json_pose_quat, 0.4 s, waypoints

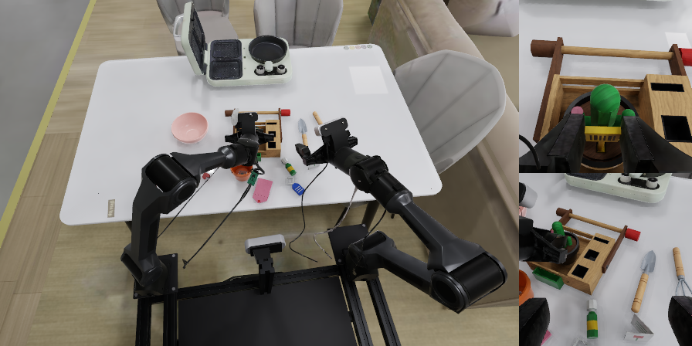R 279 -180 223, 79 32 -53, 37 -93 -1, 83. L 427 -4 91, 79 -7 -61, -7 -100 3, 23. Camera -188 3 885, 50 -3 -87, -7 -100 -1
{"right": {"position": [0.279, -0.180, 0.223], "rotation": [0.096, -0.859, -0.162, -0.475], "gripper": 0.083}, "left": {"position": [0.427, -0.004, 0.091], "rotation": [0.028, 0.898, -0.025, 0.439], "gripper": 0.023}}

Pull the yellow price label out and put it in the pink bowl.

{"left": {"position": [0.425, -0.003, 0.133], "rotation": [0.025, 0.897, -0.025, 0.441], "gripper": 0.013}}
